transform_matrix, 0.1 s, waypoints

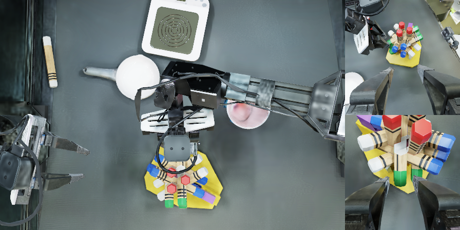R -17 20 104, -63 -3 -77, -6 100 1, 33. L -44 203 253, -16 -82 -54, -98 21 -3, 35. Camera 7 -5 863, 7 6 -100, 0 -100 -6
right matrix: -0.772 -0.057 -0.633 -0.017 -0.049 0.998 -0.030 0.020 0.634 0.008 -0.774 0.104; gripper: 0.033
left matrix: -0.141 -0.977 -0.160 -0.044 -0.527 0.211 -0.823 0.203 0.838 -0.032 -0.544 0.253; gripper: 0.035

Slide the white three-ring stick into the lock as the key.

right matrix: -0.763 0.066 -0.643 0.000 0.028 0.997 0.070 0.006 0.646 0.035 -0.763 0.140; gripper: 0.034
left matrix: -0.176 -0.968 -0.178 -0.029 -0.586 0.248 -0.771 0.215 0.791 -0.031 -0.611 0.234; gripper: 0.036
